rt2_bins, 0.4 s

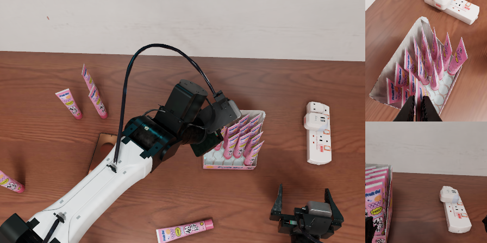R 242 -267 196, 99 -12 -6, -11 -98 15, 96. L 381 -72 235, 39 -60 -69, -88 -47 -8, 6. Camera 75 -4 878, 44 2 -90, 4 -100 0

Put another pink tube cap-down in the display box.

0 128 128 128 128 128 128 0 128 128 129 128 127 128 255
